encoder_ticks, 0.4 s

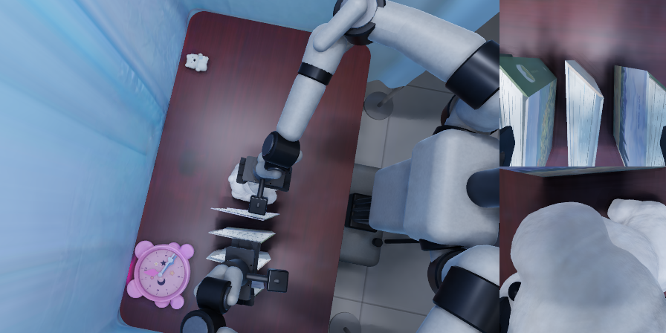R joints -74 27 -88 -108 44 55 -25, 334 12 159, -5 17 -98, 100 0 -5, 89. L joints -75 59 -77 -85 -1 -70 -83, 327 232 256, -34 -2 -94, -6 100 0, 88. Camera 349 113 1085, 3 -14 -99, -98 -18 -1
1204,2355,1047,822,2553,2679,1761,89,1194,2716,1168,1076,2034,1252,1106,88

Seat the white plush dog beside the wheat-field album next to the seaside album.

1132,2405,1071,771,2574,2687,1708,90,1194,2716,1168,1076,2034,1252,1106,90
